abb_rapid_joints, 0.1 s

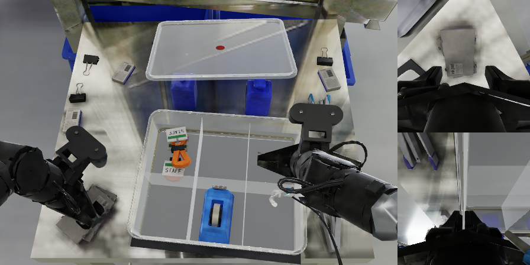R joints 39 90 -47 -43 35 76, 316 -153 66, 56 -4 -83, 8 100 0, 3. L joints -14 78 -43 -3 52 27, 231 235 56, 15 -7 -99, 62 78 4, 73. Camera 7 -14 705, 49 6 -87, 4 -100 -5
T_ROB_R: MoveAbsJ [39.1,89.9,-47.5,-43.3,35.2,76.3], vmax, fine, tool0;
T_ROB_R: g_MoveTo 2.8;
T_ROB_L: MoveAbsJ [-14.0,78.1,-43.1,-3.3,51.8,26.8], vmax, fine, tool0;
T_ROB_L: g_MoveTo 72.5;

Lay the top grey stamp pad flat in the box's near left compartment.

T_ROB_R: g_MoveTo 0.0;
T_ROB_L: MoveAbsJ [-13.6,79.7,-42.4,-6.5,50.3,27.6], vmax, fine, tool0;
T_ROB_L: g_MoveTo 73.9;
